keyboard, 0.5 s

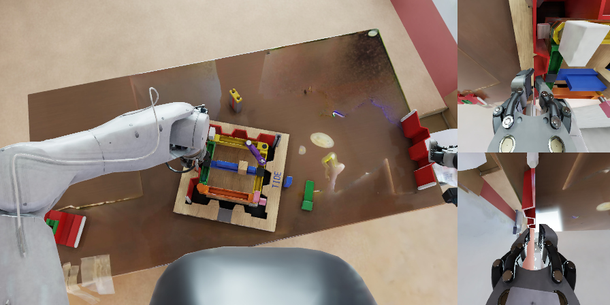R 566 884 268, -4 86 50, -100 0 -9, 17. L -94 915 246, 0 100 -1, 98 -1 -18, 3. Camera 1005, 0 96 28, 100 0 0

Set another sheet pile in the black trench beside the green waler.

L> z15
